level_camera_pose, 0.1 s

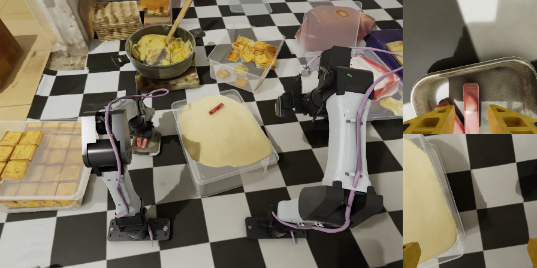R 302 535 452, -1 89 46, 100 -1 3, 94. L -219 802 533, 4 98 19, 98 0 -20, 28. Camera 842, 1 83 56, 100 -2 0
R576634363499589546600499503094 L445701383504598519598500480028

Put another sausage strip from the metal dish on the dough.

L445702383504598518598499480028
